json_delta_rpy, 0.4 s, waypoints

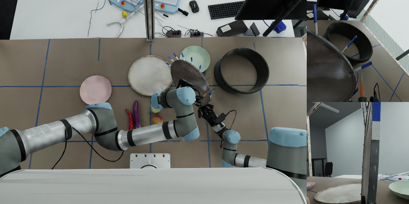R 446 -327 99, 78 61 10, 62 -78 -11, 11. L 413 -279 336, 22 -76 -61, -61 -59 53, 15. Camera 125 -32 1363, 25 1 -97, -1 -100 -1

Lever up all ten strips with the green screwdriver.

{"right": {"grip": 0.00}, "left": {"position": {"x": -0.7, "y": 3.2, "z": -11.3}, "rotation": {"roll": 1.7, "pitch": -1.4, "yaw": 0.0}, "grip": 0.00}}
